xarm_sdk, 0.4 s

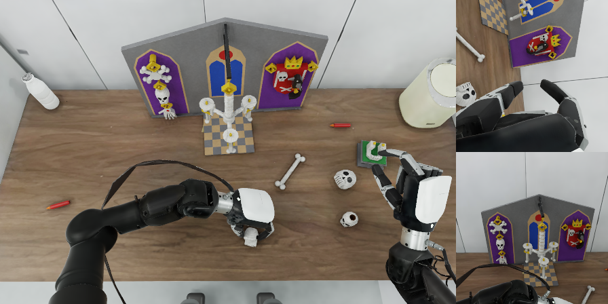R 396 -321 248, 83 41 -37, 45 -11 89, 24, tips -9 133 178, -5 177 172, -12 129 110, -34 125 105, -51 127 109. L 276 -60 24, -49 12 -86, -11 -99 -7, 35, tips 54 128 170, 49 184 164, 41 131 105, 62 128 97, 78 128 96. Camera 149 0 849, 41 0 -91, -1 -100 0
right.set_servo_cartesian([396.1, -321.3, 248.2, 112.6, -16.1, 109.9])
right.set_gripper_position(201)
right.move_thumb(-8.5, 132.5, 177.6)
right.move_index(-5.5, 177.2, 171.8)
right.move_middle(-12.3, 129.0, 110.4)
right.move_ring(-34.1, 125.3, 105.0)
right.move_little(-50.8, 127.0, 108.9)
left.set_servo_cartesian([276.1, -60.0, 24.1, -175.3, 29.9, -4.0])
left.set_gripper_position(294)
left.move_thumb(54.0, 127.6, 170.3)
left.move_index(49.5, 184.3, 163.8)
left.move_middle(40.5, 131.3, 105.0)
left.move_ring(62.1, 128.0, 97.0)
left.move_little(77.9, 128.1, 95.8)

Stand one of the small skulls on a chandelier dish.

right.set_servo_cartesian([396.2, -321.5, 248.2, 112.6, -16.1, 109.9])
right.set_gripper_position(251)
right.move_thumb(-8.5, 132.7, 177.6)
right.move_index(-5.3, 176.4, 171.6)
right.move_middle(-12.3, 129.0, 110.3)
left.set_servo_cartesian([274.2, -61.1, 50.2, -175.0, 29.4, -4.4])
left.set_gripper_position(0)
left.move_thumb(54.1, 127.3, 170.4)
